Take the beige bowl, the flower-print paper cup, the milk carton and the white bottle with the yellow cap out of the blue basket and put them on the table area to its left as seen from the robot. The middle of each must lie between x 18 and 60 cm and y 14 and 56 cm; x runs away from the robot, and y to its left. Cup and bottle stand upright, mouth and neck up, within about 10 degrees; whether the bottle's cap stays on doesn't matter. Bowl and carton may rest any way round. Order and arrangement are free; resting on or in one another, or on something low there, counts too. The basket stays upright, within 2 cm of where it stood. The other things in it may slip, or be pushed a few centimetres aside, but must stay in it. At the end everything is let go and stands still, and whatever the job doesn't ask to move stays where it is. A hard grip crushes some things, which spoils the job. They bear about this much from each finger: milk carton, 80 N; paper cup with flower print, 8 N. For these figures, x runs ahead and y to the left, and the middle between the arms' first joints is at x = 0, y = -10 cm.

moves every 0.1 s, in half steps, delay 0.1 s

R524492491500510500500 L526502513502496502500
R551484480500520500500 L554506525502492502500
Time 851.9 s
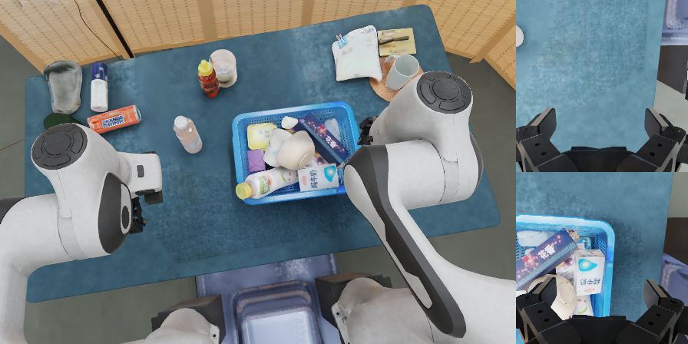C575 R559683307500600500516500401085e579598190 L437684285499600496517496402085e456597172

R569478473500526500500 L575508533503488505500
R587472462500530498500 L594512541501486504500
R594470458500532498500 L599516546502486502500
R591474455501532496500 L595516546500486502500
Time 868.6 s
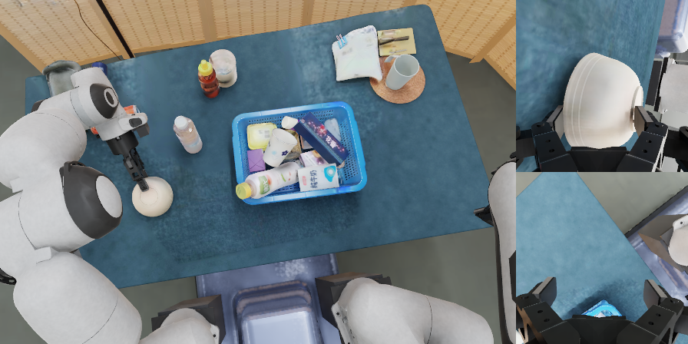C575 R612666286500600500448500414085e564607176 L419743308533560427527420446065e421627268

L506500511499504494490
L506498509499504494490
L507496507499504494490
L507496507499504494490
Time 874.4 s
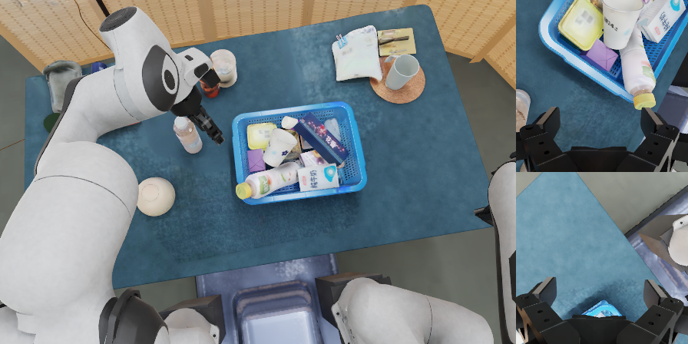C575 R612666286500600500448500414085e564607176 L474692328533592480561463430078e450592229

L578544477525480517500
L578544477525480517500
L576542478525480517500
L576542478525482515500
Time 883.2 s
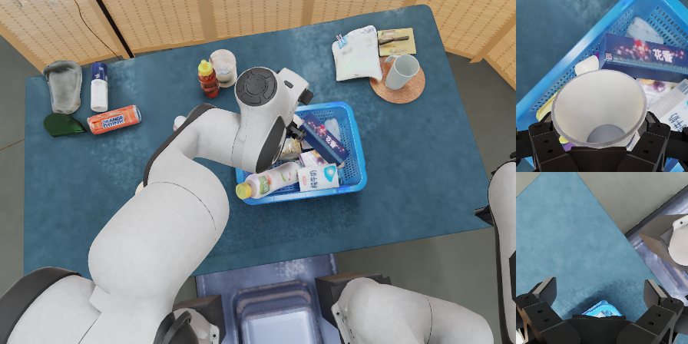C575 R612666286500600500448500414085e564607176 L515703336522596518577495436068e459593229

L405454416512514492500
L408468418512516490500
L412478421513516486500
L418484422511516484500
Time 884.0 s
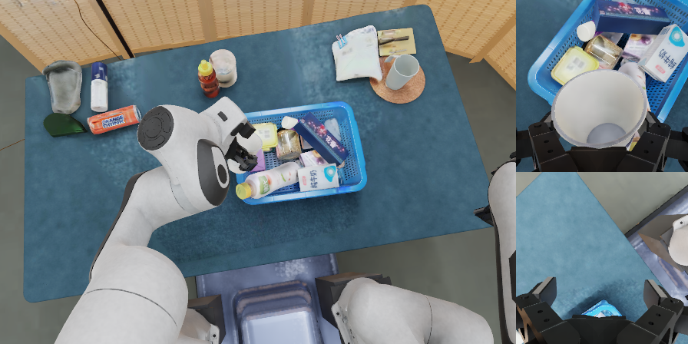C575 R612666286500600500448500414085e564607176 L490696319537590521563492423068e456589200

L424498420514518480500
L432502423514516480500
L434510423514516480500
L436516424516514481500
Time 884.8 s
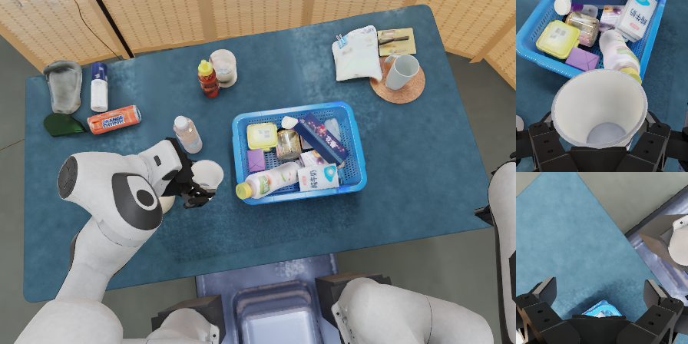C575 R612666286500600500448500414085e564607176 L468700301555582518545490411068e449591187

L437534436514512482500
L435536436516514483500
L437540438513514484500
L433544438513516486500
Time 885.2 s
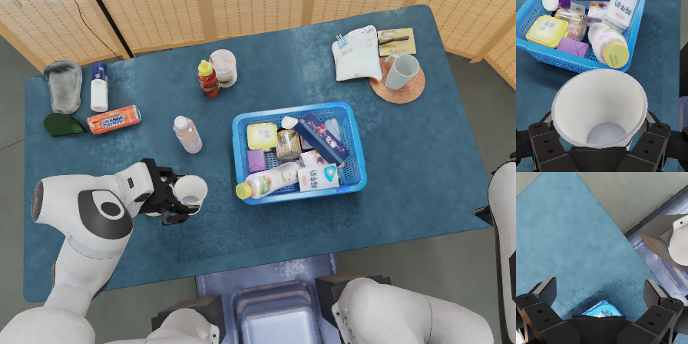C575 R612666286500600500448500414085e564607176 L459705293563575518538491408068e447591187

L431550439511516486500
L432552441509518487500
L430556441509518487500
L430554443509518487500
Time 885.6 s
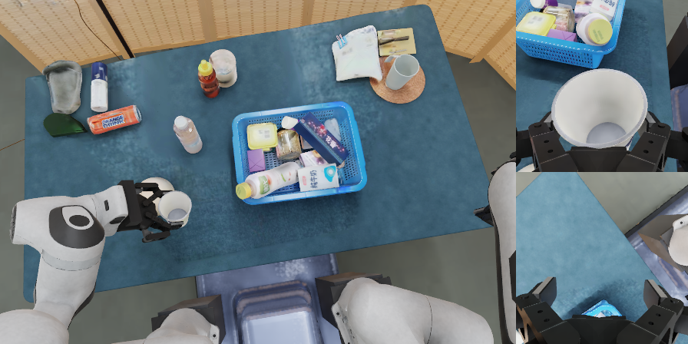C575 R612666286500600500448500414085e564607176 L450711285570569517530494405068e444591190

L429552447509518487500
L427552447509518485500
L427552447509520485500
L429552447507520485500
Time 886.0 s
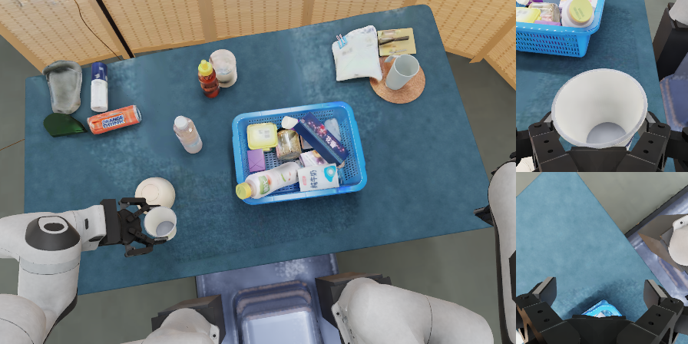C575 R612666286500600500448500414085e564607176 L440718277576563514521496402068e440590201

L431558449507520485500
L434564452509520485500
L449556461507518487500
L463560470504512491500
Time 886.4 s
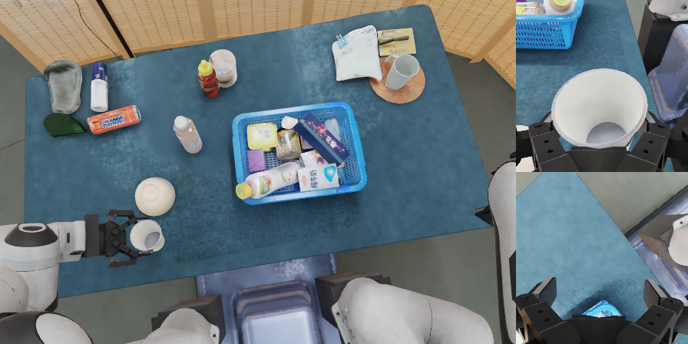C575 R612666286500600500448500414085e564607176 L430725270581558510513499401068e435592218

L475558481503506495500
L485554491505502497500
L494536501507498495500
L500530508509496496500
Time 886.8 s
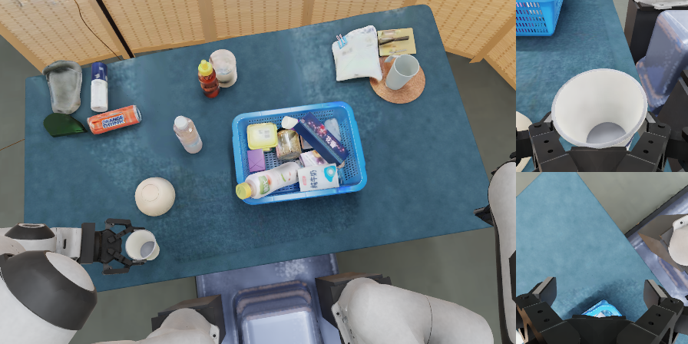C575 R612666286500600500448500414085e564607176 L426733265582557503506497400068e431596232

L503526515509494496500
L505524517509494496500
L505526517509494496500
L505526515509494496500
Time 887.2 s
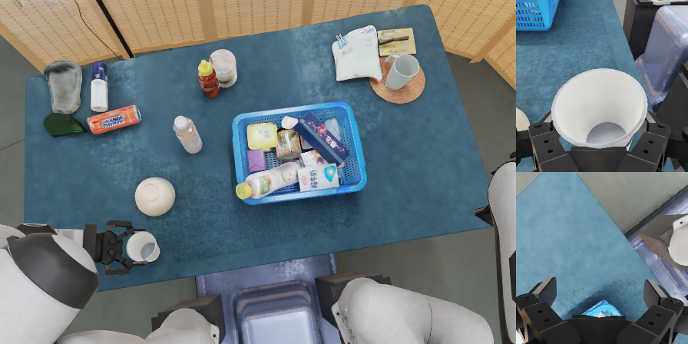C575 R612666286500600500448500414085e564607176 L425736264583556503506496400068e430598237

L505528515509494498500e480516520
L505528515509494498500
L505524515509494498500
L503518515511492498500
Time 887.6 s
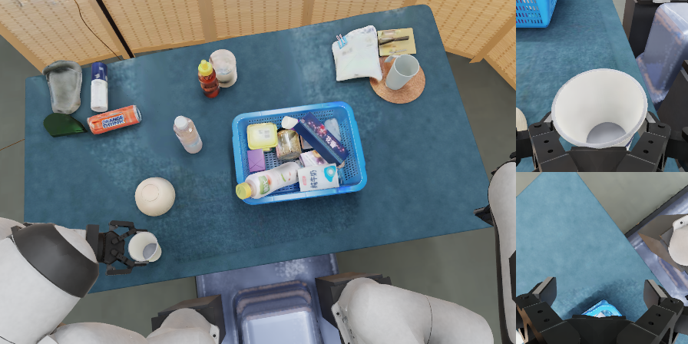C575 R612666286500600500448500414085e564607176 L426739264583556502505496400068e428600240

L503514515510492500500
L503510517510492500500
L503508517510494500500
L503508517510494500500
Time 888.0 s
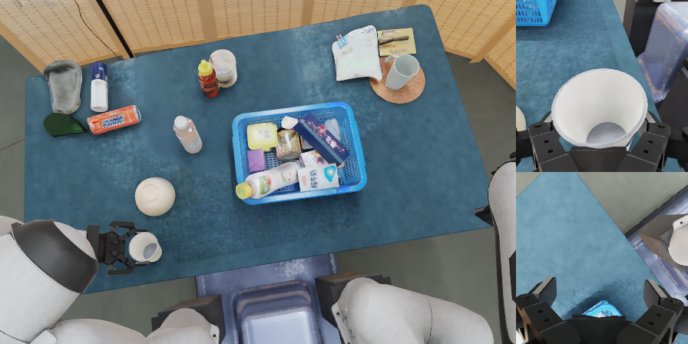C575 R612666286500600500448500414085e564607176 L425740264583555502505496400068e427600241

L505508515508494500500
L505508515508492500500
L505508515508492500500
L505508515508492500500
L505508515508492500500
L505508515508492500500
L504508509508494500500
L504506503506496499500
L504506501
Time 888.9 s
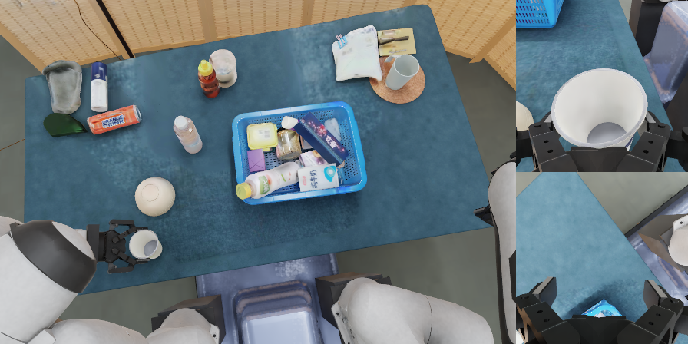C575 R612666286500600500448500414085e564607176 L425741266583555506508499400068e427601241

L504504501
L504502499
L504502499
L504502499
L504502499
L504502499
L504502499
L504500499
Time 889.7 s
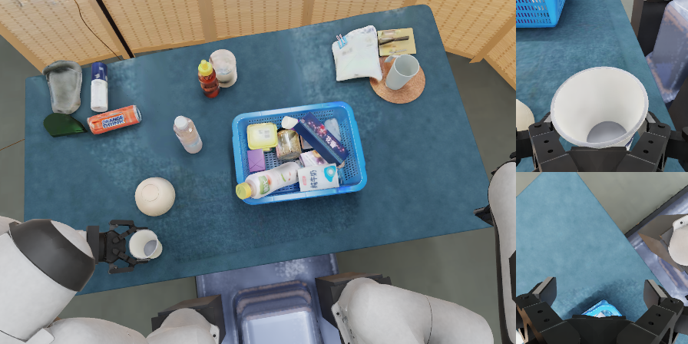C575 R612666286500600500448500414085e564607176 L425741266583555507508500400068e426601241

hold
hold
hold
hold
L500498502500500500517
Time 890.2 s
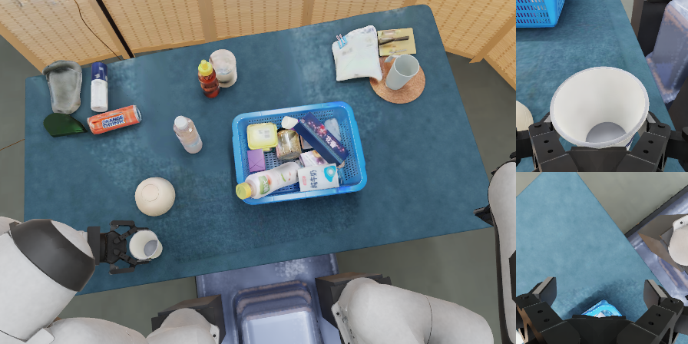C575 R612666286500600500448500414085e564607176 L426741266583555507509500400068e426601241

L500498502500500500517
L500498502500500500517
hold
hold
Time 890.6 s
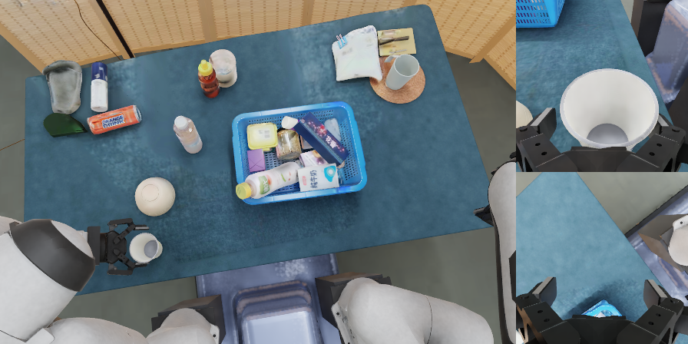C575 R612666286500600500448500414085e564607176 L426741266583555507509500400085e426601241

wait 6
L472478498
L444458497
L425430495
L415406487
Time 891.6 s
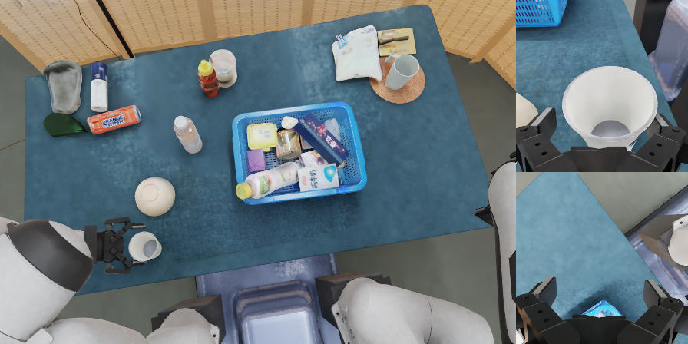C575 R612666286500600500448500414085e564607176 L423740267583555509509502400085e426601240

L462404496491504502500
L511410506487508505500
L562428517484510507500
L592442519484512507500
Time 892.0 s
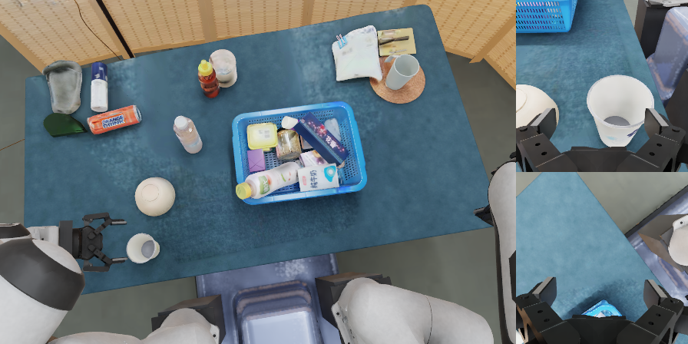C575 R612666286500600500448500414085e564607176 L415729269582556509510500401085e427597233

L599458514484512507500
L598468510484512509500
L592472508484512511500
L584472509484510511500
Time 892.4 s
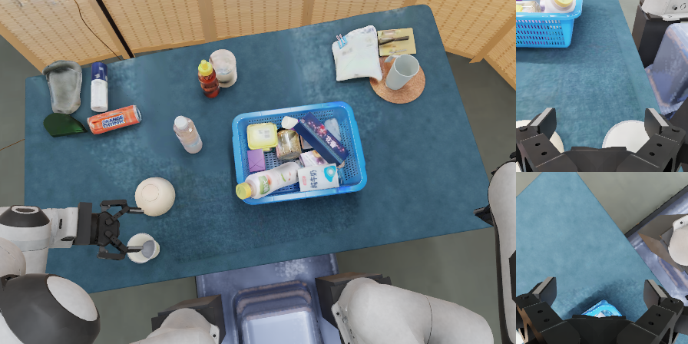C575 R612666286500600500448500414085e564607176 L429723275582558502507495400085e434593225

L585470511485510511500
L587470513485510511500
L583472513487508512500
L586472517487508512500
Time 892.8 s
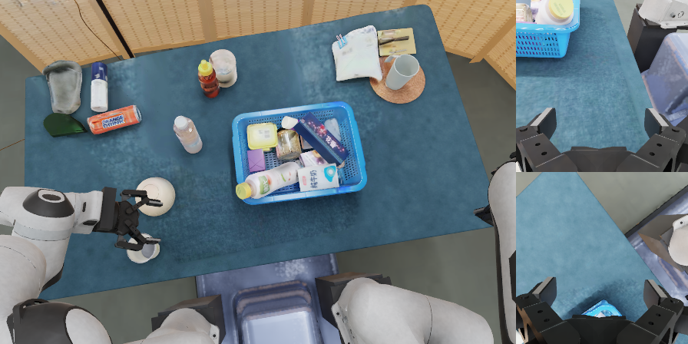C575 R612666286500600500448500414085e564607176 L441719279579561495503488401085e438591219

L588470520488506510500
L585472521488504510500
L589472524488504508500
L591472524488504508500
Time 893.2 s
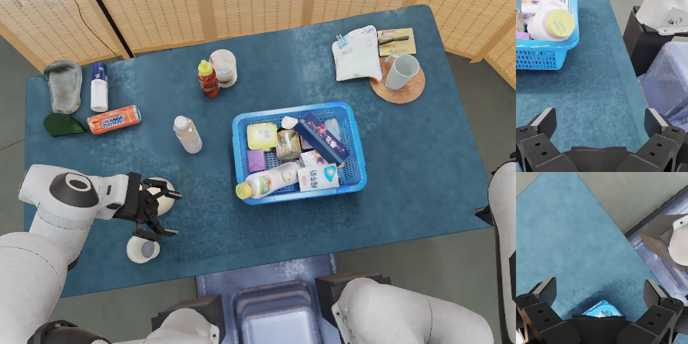C575 R612666286500600500448500414085e564607176 L453716283576564488500482402085e442590215

L587474524488502508500
L586474528488502508500
L587472532488504510500
L582472531488504508500
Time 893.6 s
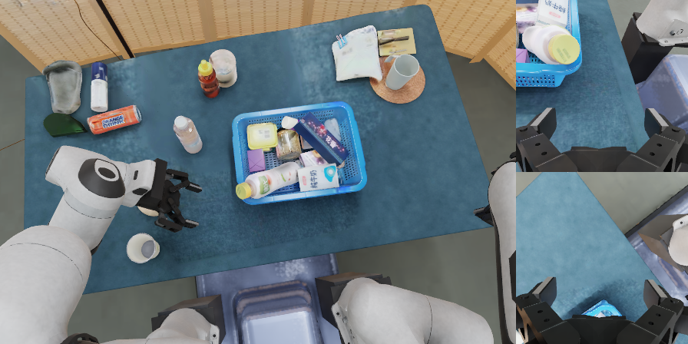C575 R612666286500600500448500414085e564607176 L466713287574565483498477403085e444590214

L585474533488504508500
L587474536488504508500
L581480533488504508500
L583482535488504510500
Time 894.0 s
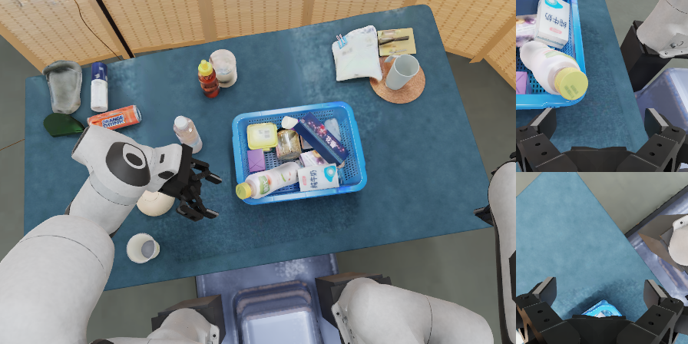C575 R612666286500600500448500414085e564607176 L480708293571567477497471404085e447590215

L584486537486504509500
L582490539486504509500
L585494542484506509500
L587498542484506509500
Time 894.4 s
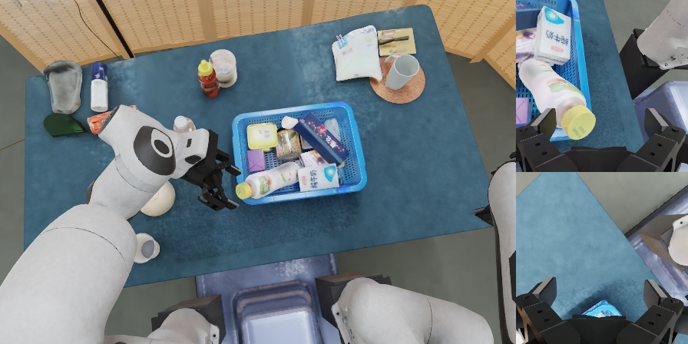C575 R612666286500600500448500414085e564607176 L490704297568569474496468405085e449590217

L584500541484506507500
L585506542482506507500
L587512542482506507500
L580514539482506507500
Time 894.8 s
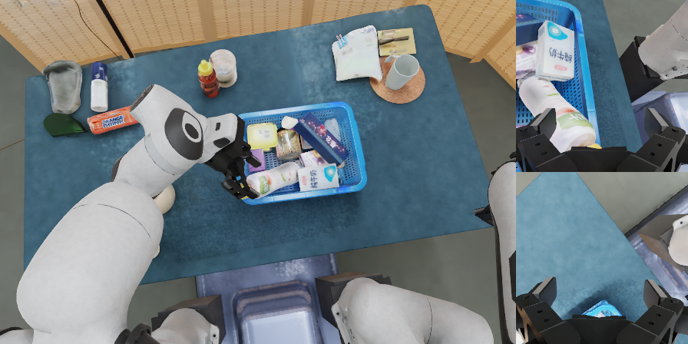C575 R612666286500600500448500414085e564607176 L502703302564570468495463407085e452591223

L582522539482506507500
L584530537482506507500
L577532534484504507500
L579540534484504507500
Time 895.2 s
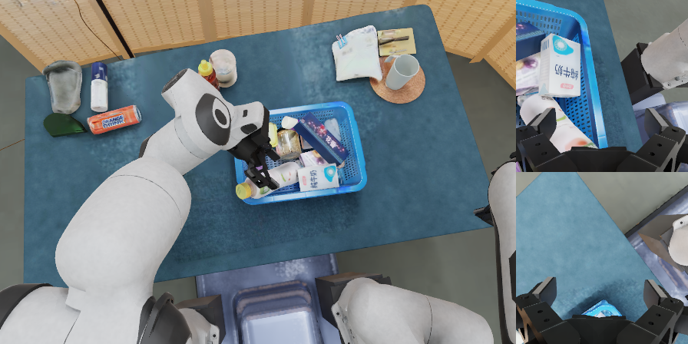C575 R612666286500600500448500414085e564607176 L514705307561570463494457410085e456594233

L576546536484504507500
L572548537486504507500
L553540529489504506500
L546538526491504504500
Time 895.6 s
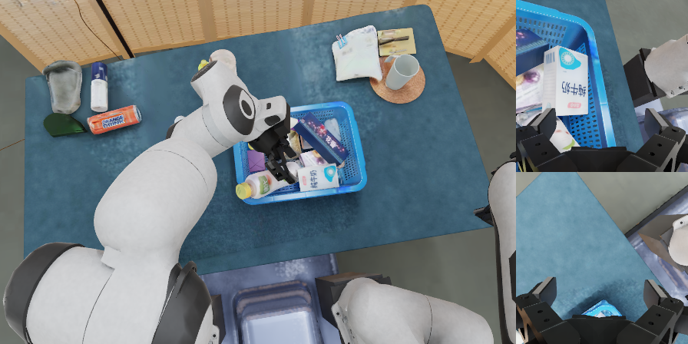C575 R612666286500600500448500414085e564607176 L524710311559569458493452412085e460598242

L538532522491502504500
L535528519493502507500
L533524517493502507500
L530522514493502505500
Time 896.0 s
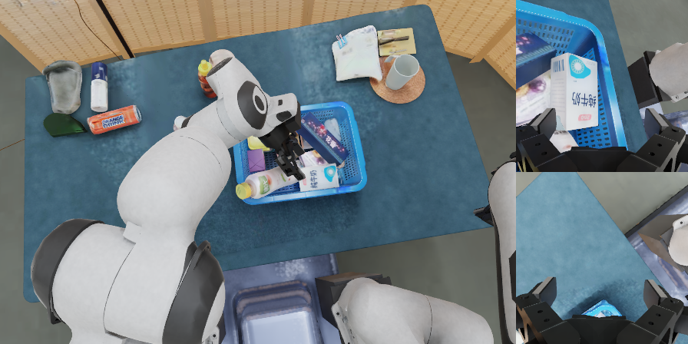C575 R612666286500600500448500414085e564607176 L530714314558568455493450414085e463602248

L524520511495502505500
L520520510495502505500
L518518510495502505500
L518518510495502507500
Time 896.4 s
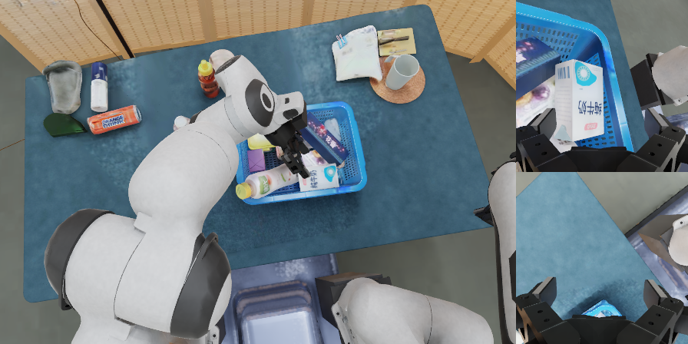C575 R612666286500600500448500414085e564607176 L533716315557568454492449414085e465604251

L517518507495502507500
L513514505495502505500
L508512502495502505500
L504510501495502505500
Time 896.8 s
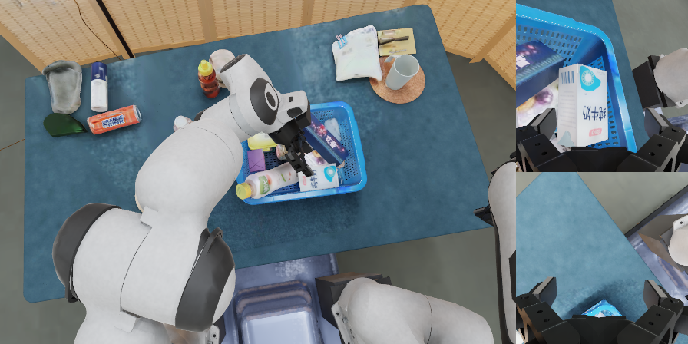C575 R612666286500600500448500414085e564607176 L535717316557568454492448415085e466606253

L502508500495502505500
L502508500497502505500
L502506498497502505500
L502508498497502505500
L502508498497502505500
L502508498497502505500
L502508498497502505500
L502508498497502505500
L500508498497502505500
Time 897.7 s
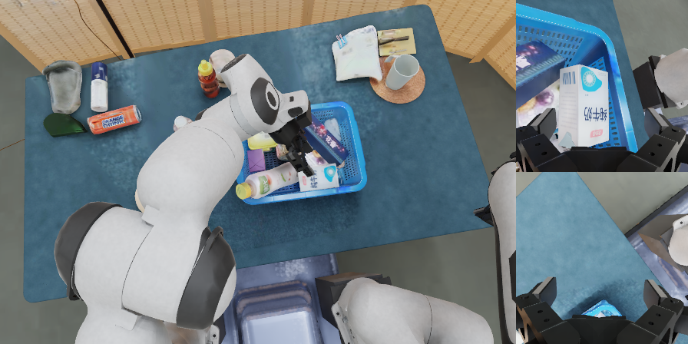C575 R612666286500600500448500414085e564607176 L536718316557568453493448415085e466606253

L498506500
L494506501
L489504502
L487502502
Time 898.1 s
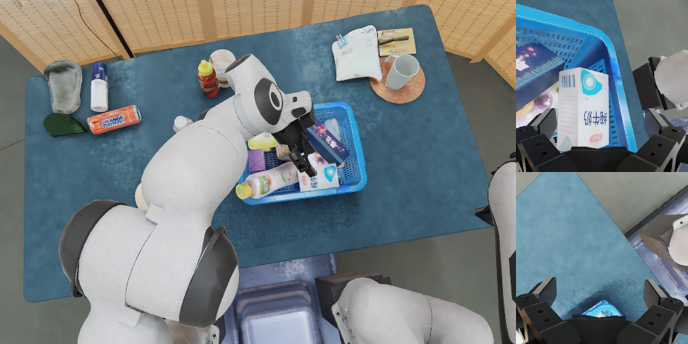C575 R612666286500600500448500414085e564607176 L537718316556568453493447416085e467607254

L488502500
L488500500
L490502500
L492502498
L492502498
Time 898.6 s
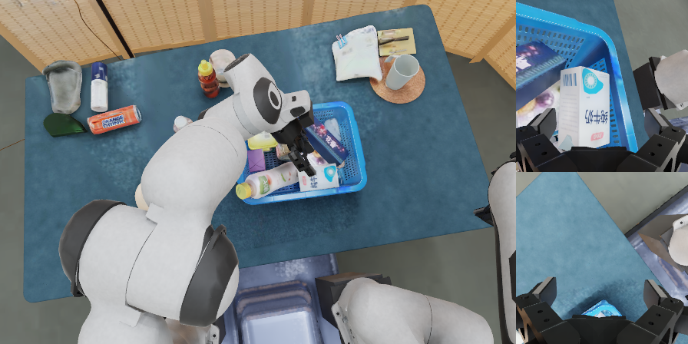C575 R612666286500600500448500414085e564607176 L536718316556568453493447416085e467607254

L492502498
L492502498
L492502498
L494502499
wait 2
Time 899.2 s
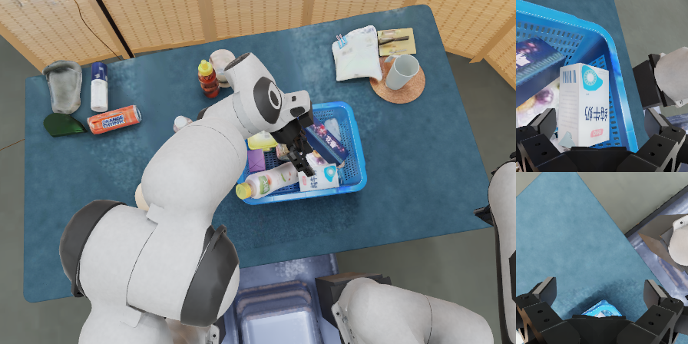C575 R612666286500600500448500414085e564607176 L536719316555568452493446416085e467607254

hold
hold
L505524497498500500487
L509546494498500500487
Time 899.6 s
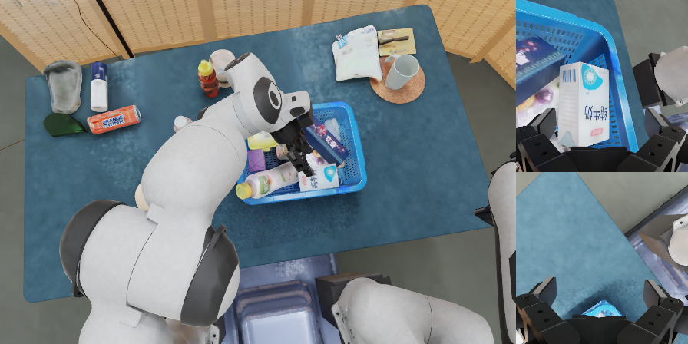C575 R612666286500600500448500414085e564607176 L535719316555569452493446416085e467607254

L509544494498500500488
L513552496
L515550499
L514544503505498497500
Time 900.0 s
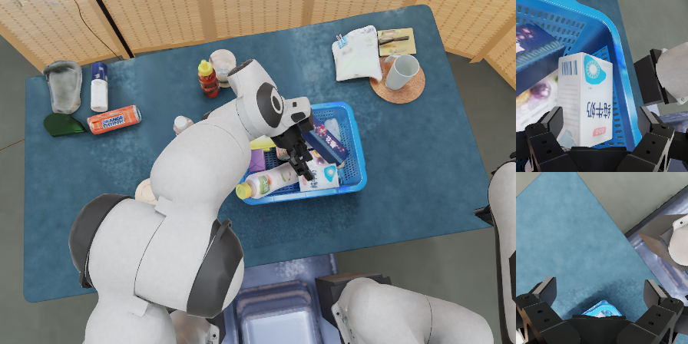C575 R612666286500600500448500414085e564607176 L536725314553568450494444418072e469609256

L514538503505498495500
L516530503505498493500
L516524503505498493500
L515518505505496493500
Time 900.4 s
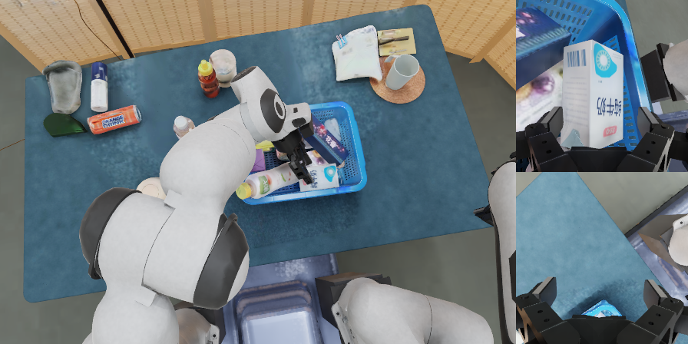C575 R612666286500600500448500414085e564607176 L536732313552569449494444418072e470612259

L517516506505496493500
L518516504504496491500
L520516504504496491500
L520518502504496491500
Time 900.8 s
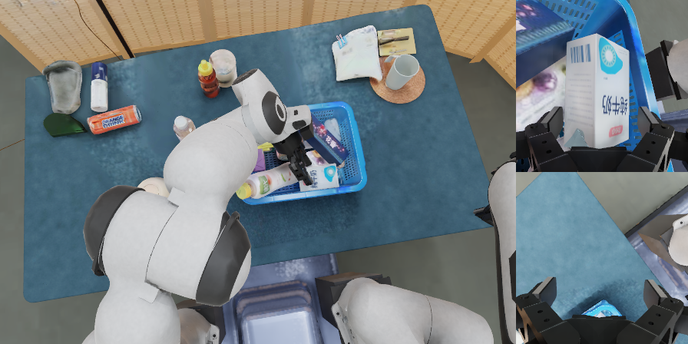C575 R612666286500600500448500414085e564607176 L536734313552569449494444417072e471612259

L520514502504496491500
L520510504504496491500
L520508504504496491500
L520508504504494491500
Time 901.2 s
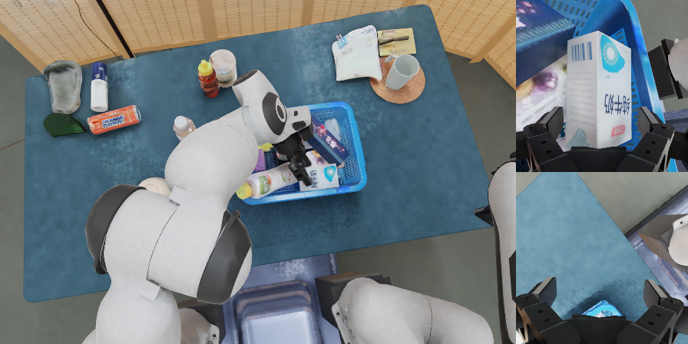C575 R612666286500600500448500414085e564607176 L536734313551569449494444417072e471613260

L520508504504494491500
L520508504504494491500
L520508504504494491500
L520508504504494491500
L518508502504496493500
L513506498
L507500497
